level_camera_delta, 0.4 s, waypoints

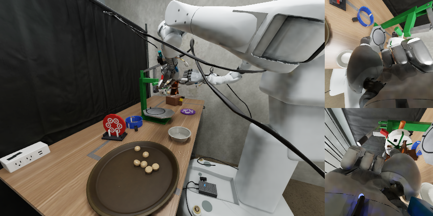R 103 95 816, -95 21 24, 31 61 73, 1, tips -13 -152 237, -13 -160 237, -3 -140 142, 17 -141 135, 35 -148 125. L -5 107 656, -68 64 34, 45 0 89, 34, tips -61 143 223, -60 187 225, -30 149 127, -9 151 124, 10 157 116. Camera 407, 0 34 94, 100 1 0

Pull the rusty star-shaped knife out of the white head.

R542529554472510486499t500500500i500500500 L500500500500500500502i500500500
